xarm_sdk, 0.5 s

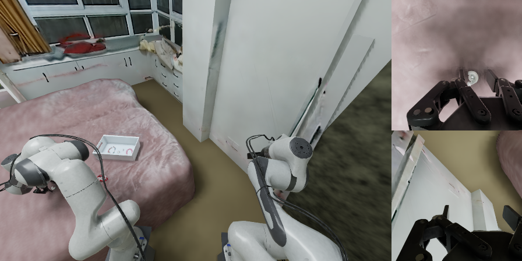R 349 -353 406, 48 -1 -88, -3 100 -3, 88. L 247 900 43, 0 -1 -100, -100 5 0, 42. Camera -126 -31 1080, 69 2 -73, 6 -100 3
right.set_servo_cartesian([349.0, -353.2, 405.9, -178.1, 28.6, -177.4])
right.set_gripper_position(850)
left.set_servo_cartesian([247.2, 900.1, 42.7, -179.9, -0.6, -92.7])
left.set_gripper_position(408)

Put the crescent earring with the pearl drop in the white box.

left.set_servo_cartesian([252.3, 911.1, 29.5, -180.4, 0.0, -91.5])
left.set_gripper_position(407)
